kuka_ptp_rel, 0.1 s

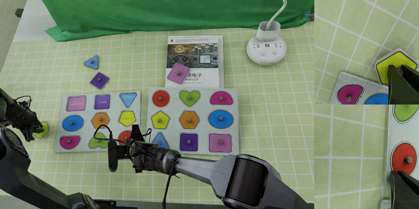R joints 71 128 -92 -23 34 -12, 218 186 20, 34 34 -88, 92 8 39, 4. L joints 41 107 -72 0 57 -74, 268 529 36, -2 -2 -100, 90 43 -2, 12. Camera 1 -5 837, 41 13 -90, 6 -99 -12

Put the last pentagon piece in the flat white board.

R: PTP_REL {A1 0.05, A2 0.05, A3 -0.09, A4 -0.07, A5 0.09, A6 0.18}
R: GRIP(4.3)
L: PTP_REL {A1 -4.02, A2 -2.48, A3 2.86, A4 0.57, A5 -1.19, A6 1.67}
L: GRIP(7.5)
